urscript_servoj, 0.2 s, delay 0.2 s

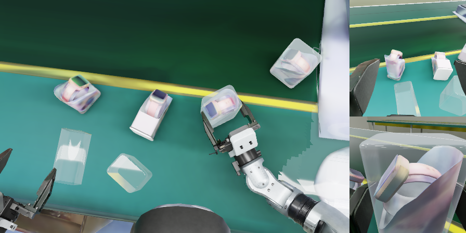R joints -29 -46 62 -4 35 -30 -26, 296 -56 88, 87 49 -2, 49 -87 -1, 73. L joints 8 45 98 -47 -36 85 -82, 154 281 255, 89 -35 -29, -36 -93 2, 82. Camera 152 7 874, 15 5 -99, 5 -100 -4
servoj([-0.4984, -0.8060, 1.0901, -0.0753, 0.6088, -0.5156, -0.4505]) # right
rq_move(29) # right
servoj([0.1408, 0.7831, 1.7034, -0.8123, -0.6217, 1.4856, -1.4364]) # left
rq_move(0) # left

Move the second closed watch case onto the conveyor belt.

servoj([-0.5044, -0.8607, 1.0611, -0.1933, 0.6134, -0.4523, -0.4686]) # right
rq_move(68) # right
